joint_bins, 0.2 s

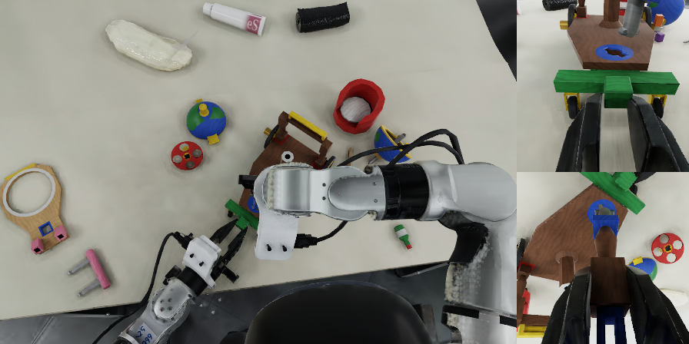R joints -103 -37 74 -15 -11 6 81, 279 13 145, 33 12 -94, 14 98 17, 22. L joints -13 55 -48 -3 -38 -29 -1, 252 64 35, 70 -70 -11, -71 -71 2, 18. Camera 94 49 686, 37 -5 -93, -13 -99 0

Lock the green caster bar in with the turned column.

119 141 136 143 128 112 132 0 128 128 128 128 128 128 128 0
